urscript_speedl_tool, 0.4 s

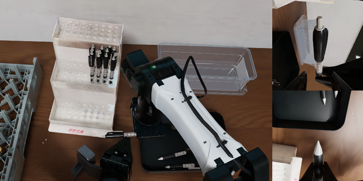R 85 710 332, 1 100 -2, 12 -2 -99, 9. L 41 712 298, 31 16 94, -4 -98 18, 28. Camera 879, 8 84 54, 100 -9 0

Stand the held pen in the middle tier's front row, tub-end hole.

speedl(in_tool([0.000, 0.000, 0.000, 0.00, 0.00, 0.00]), a=5) # right
rq_move(255) # right
speedl(in_tool([-0.002, 0.001, 0.029, 0.00, 0.00, 0.00]), a=5) # left
rq_move(180) # left
